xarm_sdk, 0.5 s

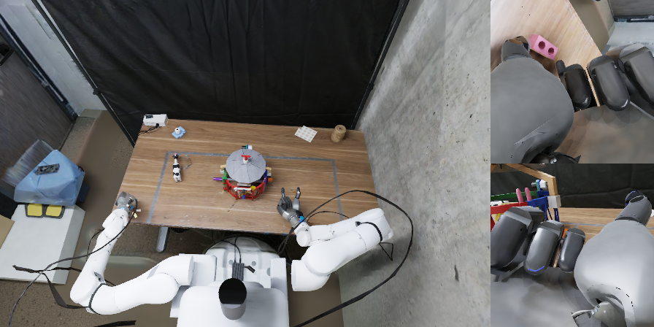R 483 -224 122, 88 12 45, -24 -72 65, 83, tips -85 -118 230, -81 -215 229, -31 -138 134, -12 -143 127, 7 -146 125. L 360 641 29, -6 59 -80, 100 9 0, 46, tips -56 144 221, -56 202 222, -18 147 127, 0 153 117, 17 159 112. Camera -125 -11 1378, 51 2 -86, 5 -100 1
right.set_servo_cartesian([483.1, -223.9, 122.4, 55.3, -37.3, 120.6])
right.set_gripper_position(733)
right.move_thumb(-84.5, -117.6, 229.6)
right.move_index(-80.8, -215.4, 229.4)
right.move_middle(-30.6, -137.6, 134.4)
right.move_ring(-12.2, -142.6, 127.1)
right.move_little(6.6, -146.0, 125.5)
left.set_servo_cartesian([360.2, 640.7, 29.0, -179.9, -36.5, 95.4])
left.set_gripper_position(411)
left.move_thumb(-55.9, 143.7, 221.1)
left.move_index(-56.4, 201.8, 221.9)
left.move_middle(-17.8, 147.0, 126.6)
left.move_ring(-0.4, 153.0, 117.1)
left.move_little(17.2, 158.9, 112.1)

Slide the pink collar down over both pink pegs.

right.set_servo_cartesian([483.0, -223.9, 122.3, 55.3, -37.3, 120.6])
right.set_gripper_position(753)
right.move_thumb(-84.5, -118.0, 229.6)
right.move_index(-80.6, -214.7, 229.6)
right.move_little(6.6, -146.2, 125.3)
left.set_servo_cartesian([361.3, 649.8, 16.8, -179.9, -36.6, 95.2])
left.set_gripper_position(397)
left.move_ring(-0.4, 152.9, 117.3)
